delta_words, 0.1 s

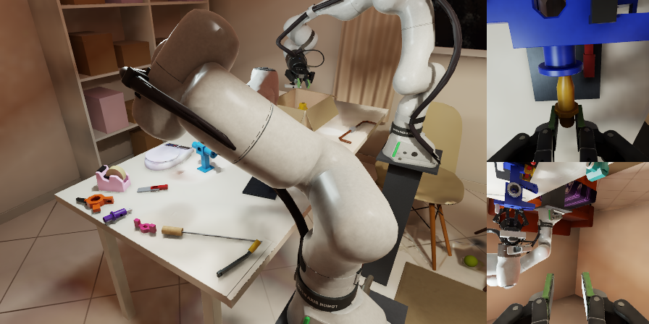R 260 350 1347, 7 35 -93, 99 11 11, 32. L 63 539 943, 0 100 2, 93 1 -36, 18. Camera 642, 0 48 88, 100 1 0

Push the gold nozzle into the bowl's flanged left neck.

R right 0 close 1 L left 1 away 1 tipaway 0 close 18
